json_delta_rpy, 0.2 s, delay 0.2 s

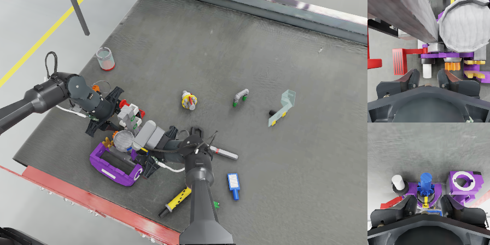R 378 12 59, 8 70 -71, -99 13 2, 37. L 446 140 45, 19 -31 -93, -95 19 -25, 30. Camera 131 -195 760, 46 17 -87, 35 -94 0

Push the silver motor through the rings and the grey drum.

{"right": {"position": {"x": -0.8, "y": -1.3, "z": 5.3}, "rotation": {"roll": 0.6, "pitch": 0.0, "yaw": -0.4}, "grip": 0.42}, "left": {"position": {"x": -1.5, "y": 0.5, "z": 1.7}, "rotation": {"roll": 0.0, "pitch": 0.2, "yaw": 0.2}, "grip": 0.36}}
